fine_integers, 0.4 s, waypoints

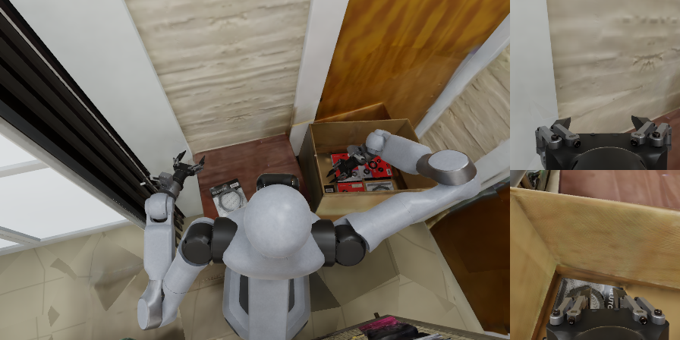R 370 -283 8, -14 50 -86, 97 25 -1, 32. L 415 324 155, 92 -27 -29, -27 -96 3, 90. Camera -176 34 1165, 45 2 -89, 2 -100 -2
36960,-28313,760,-16371,-21155,-4436,3247,41544,32431,15523,23597,-3036,17515,8980

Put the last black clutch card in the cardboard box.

36203,-26409,13417,-16379,-21213,-4445,3358,41544,32431,15523,23597,-3036,17515,8980
